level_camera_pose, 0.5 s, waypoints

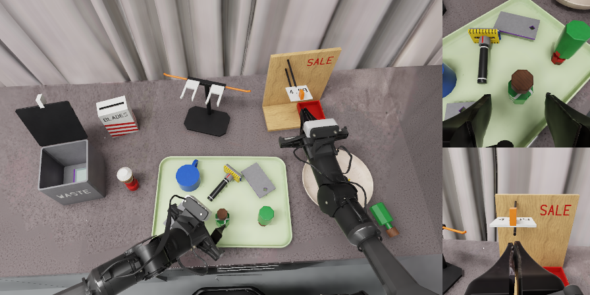R 191 631 415, -16 8 98, 99 0 17, 0. L -41 753 182, 45 75 48, 73 -1 -68, 57. Camera 848, -2 89 46, 100 2 0
R548658354484508598599500517000 L490688296545575548573499432057

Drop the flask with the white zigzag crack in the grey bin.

L490690296545576547573499431058
